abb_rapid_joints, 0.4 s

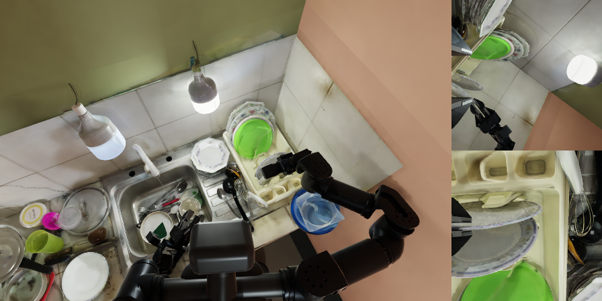R joints -79 -72 88 -126 4 34 64, 453 -269 190, 30 11 -95, 90 31 32, 9. L joints 47 30 -16 -122 50 -24 -31, 264 117 162, 77 -58 27, -61 -54 58, 48. Camera 15 -22 1194, 47 -1 -88, -5 -100 -2
T_ROB_R: MoveAbsJ [-79.0,-72.2,88.0,-125.9,4.3,33.9,63.8], vmax, fine, tool0;
T_ROB_R: g_MoveTo 9.5;
T_ROB_L: MoveAbsJ [46.8,29.5,-15.8,-122.0,50.2,-24.0,-30.7], vmax, fine, tool0;
T_ROB_L: g_MoveTo 48.5;

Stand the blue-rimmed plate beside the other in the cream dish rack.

T_ROB_R: MoveAbsJ [-79.2,-67.3,88.1,-120.9,4.5,33.4,64.5], vmax, fine, tool0;
T_ROB_R: g_MoveTo 12.8;
T_ROB_L: g_MoveTo 49.7;
